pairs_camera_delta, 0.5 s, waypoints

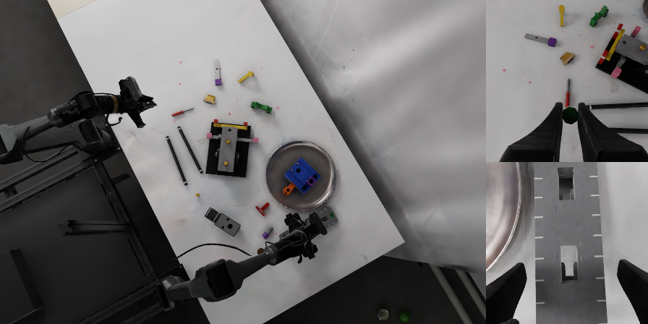R 212 248 1374, 26 1 96, 47 87 -14, 94. L -306 -195 1279, 62 -15 77, 41 90 -15, 15. Camera 1442, 0 -16 -99

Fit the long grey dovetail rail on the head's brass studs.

R: position x=-1 y=-1 z=+2 rotation rx=+0.0 ry=-0.2 rz=-0.4 grip=-1 | L: position x=-4 y=+0 z=+4 rotation rx=+0.0 ry=-1.2 rz=-0.1 grip=-15
